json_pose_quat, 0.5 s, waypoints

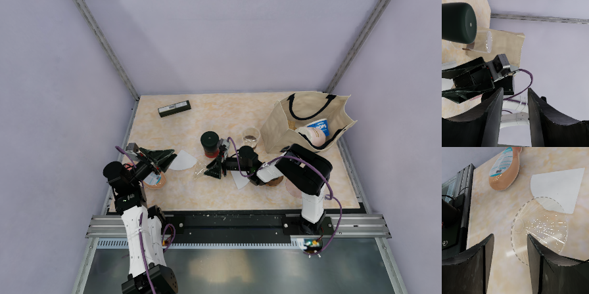R 221 108 89, 11 99 -10, 87 -14 -47, 40. L 219 229 244, 81 -58 -5, 7 0 100, 29. Camera -106 20 854, 50 3 -87, 1 -100 -3
{"right": {"position": [0.221, 0.108, 0.089], "rotation": [0.555, -0.655, -0.347, -0.377], "gripper": 0.040}, "left": {"position": [0.219, 0.229, 0.244], "rotation": [0.619, 0.639, 0.343, 0.302], "gripper": 0.029}}

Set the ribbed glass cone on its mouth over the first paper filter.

{"right": {"position": [0.223, 0.128, 0.080], "rotation": [0.557, -0.651, -0.339, -0.389]}, "left": {"gripper": 0.030}}
